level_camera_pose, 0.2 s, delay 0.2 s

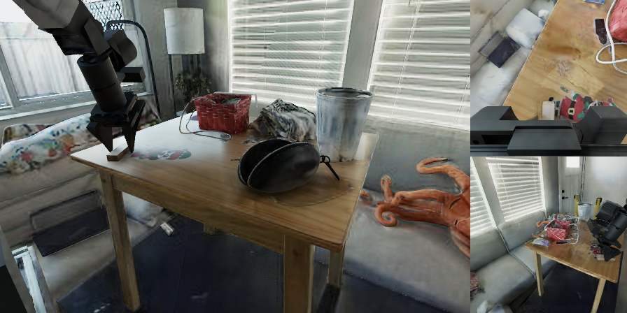R -264 226 576, 3 91 40, 100 0 -8, 47. Camera 244, 0 40 92, 100 1 0
R434557394503591540600500492047

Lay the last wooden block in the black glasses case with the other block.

R434557394502592540600501492000
